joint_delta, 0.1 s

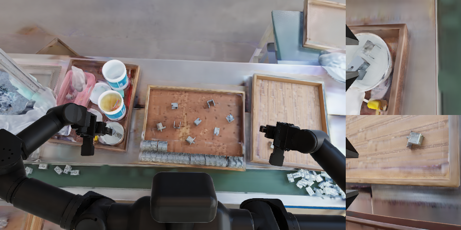R joints 39 -91 -26 -115 58 -37 41, 398 -402 184, 43 -4 -90, 10 99 0, 45. L joints 66 108 42 -98 -49 -48 -23, 365 354 119, 10 -20 -98, -1 98 -20, 38. Camera 47 19 1227, 36 2 -93, 5 -100 0

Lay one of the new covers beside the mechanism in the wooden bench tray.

R524401504519463518470501 L500500500500500500500501
